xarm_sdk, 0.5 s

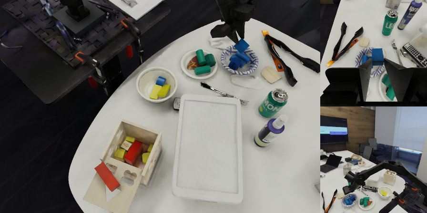R 501 323 157, 63 -1 -78, -1 -100 0, 27. Camera 724 -342 845, -32 34 -88, 74 67 0
arm.set_servo_cartesian([500.6, 322.7, 157.4, 179.8, -39.0, -0.7])
arm.set_gripper_position(271)

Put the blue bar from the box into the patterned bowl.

arm.set_servo_cartesian([502.6, 353.7, 97.9, 196.9, -42.7, -4.4])
arm.set_gripper_position(250)
